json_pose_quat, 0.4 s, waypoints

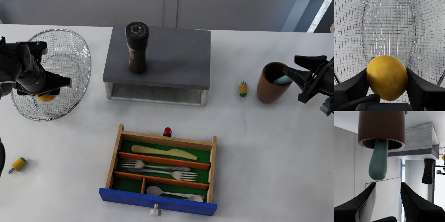R 517 -308 185, 63 70 -32, -75 66 -2, 40. L 486 317 80, 25 1 -97, 4 -100 0, 54. Camera 5 7 861, 49 -1 -87, 2 -100 3
{"right": {"position": [0.517, -0.308, 0.185], "rotation": [0.536, -0.337, 0.739, 0.233], "gripper": 0.040}, "left": {"position": [0.486, 0.317, 0.080], "rotation": [0.004, -0.992, -0.017, -0.124], "gripper": 0.054}}

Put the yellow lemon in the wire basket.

{"right": {"position": [0.523, -0.277, 0.188], "rotation": [0.526, -0.428, 0.725, 0.121]}, "left": {"position": [0.486, 0.315, 0.042], "rotation": [-0.001, -0.992, -0.020, -0.127], "gripper": 0.044}}
